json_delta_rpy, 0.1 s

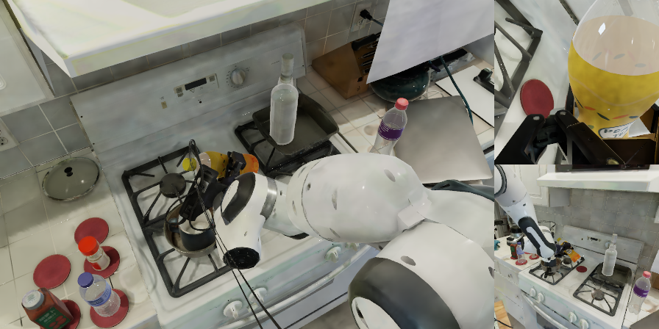R 597 204 180, 93 -4 -36, 30 -49 82, 62. Camera -4 260 959, 60 -11 -79, -18 -98 0

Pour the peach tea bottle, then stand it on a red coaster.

{"arm": {"position": {"x": -5.0, "y": -0.2, "z": 0.3}, "rotation": {"roll": -1.7, "pitch": -0.6, "yaw": 0.1}, "grip": 0.25}}
